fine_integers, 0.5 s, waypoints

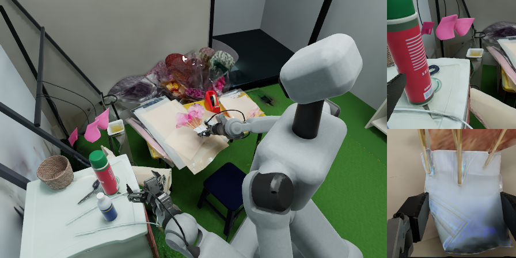R 523 -199 80, 71 -10 -70, -14 -99 0, 63. L 422 342 349, 94 -23 -27, -24 -97 -3, 100. Camera -47 593 1135, 43 -54 -73, -78 -63 0
52299,-19875,7964,28418,-2081,11901,6308,42210,34174,34878,23818,-3211,18199,10040

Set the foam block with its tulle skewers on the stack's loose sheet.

52694,-19333,4384,28409,-2093,11820,8990,42210,34174,34878,23818,-3211,18199,10040
